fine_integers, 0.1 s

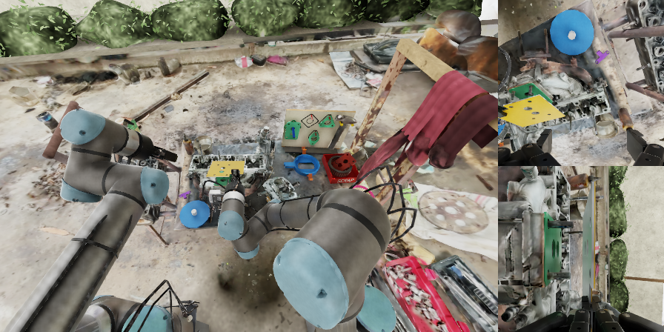R 498 43 218, 92 -9 -37, 37 -3 93, 4. L 480 285 376, 48 -23 -85, 42 91 0, 82. Camera -43 26 924, 63 -4 -77, -8 -100 -2
49768,4288,21839,15370,14039,9408,443,47958,28461,37641,5581,25325,-1645,8234

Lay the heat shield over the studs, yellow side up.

49566,4267,21330,15333,13975,9442,0,47954,28455,37650,5583,25329,-1646,8185
